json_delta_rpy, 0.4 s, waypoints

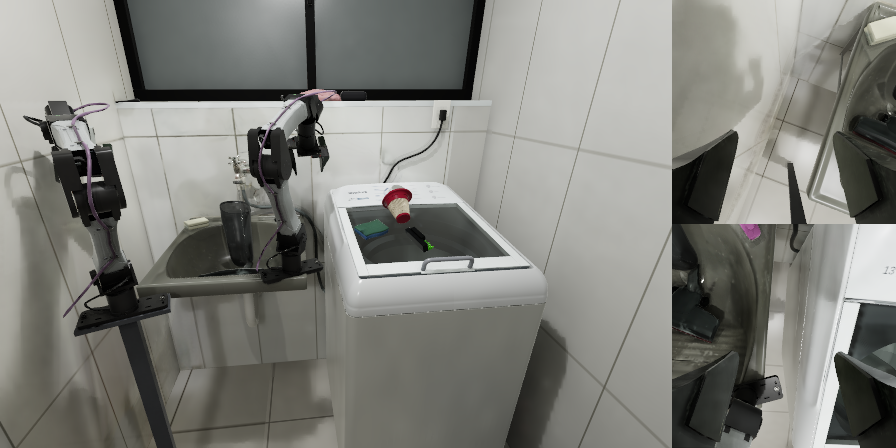R 185 -372 288, 56 -19 -81, -25 -97 6, 87. L 280 274 293, 82 0 -57, 0 -100 0, 87. Camera -873 43 535, 83 -41 -38, -45 -90 0

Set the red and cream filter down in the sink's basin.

{"right": {"position": {"x": -122.7, "y": -105.7, "z": -18.2}, "rotation": {"roll": -2.0, "pitch": -6.8, "yaw": -3.0}}}
